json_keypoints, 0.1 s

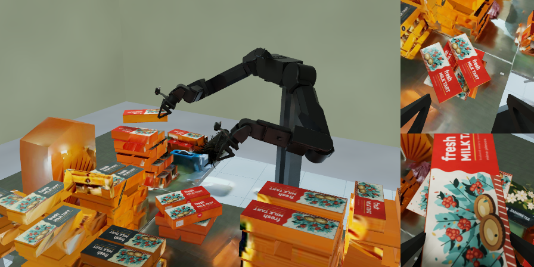R 558 -234 382, 61 -23 -76, -35 -94 1, 83. L 441 277 336, 65 -23 -72, -33 -94 0, 99. Camera 1048 1675 984, -33 -88 -34, -94 35 0
{"right": {"points": [484.9, -206.4, 472.5, 576.0, -186.2, 381.3, 540.5, -282.5, 382.3]}, "left": {"points": [363.1, 304.8, 422.6, 421.5, 220.9, 336.1, 460.9, 333.1, 335.6]}}

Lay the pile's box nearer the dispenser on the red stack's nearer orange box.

{"right": {"points": [459.7, -206.2, 479.4, 543.2, -176.9, 388.9, 533.2, -256.7, 389.5]}, "left": {"points": [371.0, 287.9, 467.3, 410.3, 192.2, 382.0, 475.1, 292.8, 382.8]}}
